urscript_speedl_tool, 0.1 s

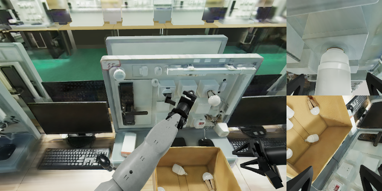R 373 541 266, -69 69 24, -56 -71 43, 66. L 245 497 575, 52 10 85, 17 -98 2, 88. Base. Camera 980, 0 64 77, 100 0 0

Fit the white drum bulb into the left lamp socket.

speedl(in_tool([0.000, 0.000, 0.000, 0.00, 0.00, 0.00]), a=5) # right
rq_move(66) # right
speedl(in_tool([-0.001, -0.020, -0.042, 0.00, 0.00, 0.00]), a=5) # left
rq_move(1) # left
set_base([0.000, 0.000, 0.00])
